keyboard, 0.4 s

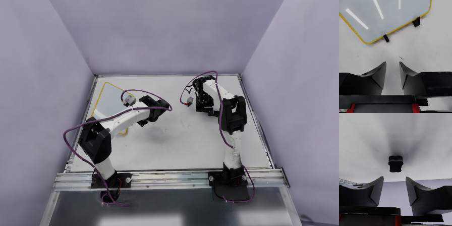R 271 788 515, 29 96 -2, 15 -2 99, 60. L -162 721 405, -59 68 44, 52 -8 85, 35. Camera 853, 0 85 52, 100 -1 0

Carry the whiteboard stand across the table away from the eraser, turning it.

R> d1 r20 s7 e2 j4 L> d2 r5 s3 e2 j1
